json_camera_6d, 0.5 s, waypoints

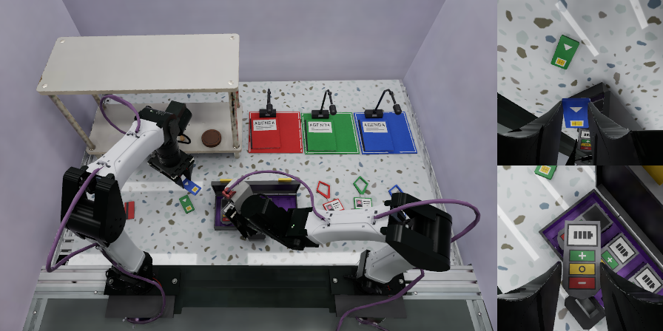R -26 140 935, -62 -17 77, 63 -69 35, 40. L -185 44 956, -6 49 87, 58 -69 43, 29. Camera 964, -2 -49 -87
{"right": {"position": [-0.026, 0.140, 0.935], "rotation": [-0.473, -0.702, -0.532, 0.630, -0.692, 0.354], "gripper": 0.040}, "left": {"position": [-0.185, 0.044, 0.956], "rotation": [-0.812, -0.531, 0.242, 0.580, -0.692, 0.430], "gripper": 0.029}}

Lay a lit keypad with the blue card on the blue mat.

{"right": {"position": [-0.054, 0.123, 0.910], "rotation": [-0.388, -0.686, -0.615, 0.586, -0.699, 0.409], "gripper": 0.000}, "left": {"position": [-0.172, 0.050, 0.951], "rotation": [-0.808, -0.536, 0.243, 0.586, -0.695, 0.417], "gripper": 0.000}}
